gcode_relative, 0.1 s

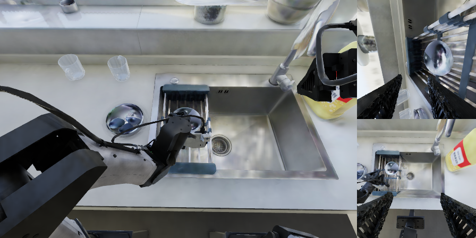R 270 -270 311, 49 1 -87, 0 -100 -1, 94. L 361 -8 46, 86 -23 -45, -45 8 -89, 52. Camera 55 1 548, 52 1 -85, 1 -100 0

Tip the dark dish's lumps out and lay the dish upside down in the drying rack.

T2 G91 G1 X0.2 Y-0.8 Z19.5 A0.0 B0.2 C0.0 S53.4
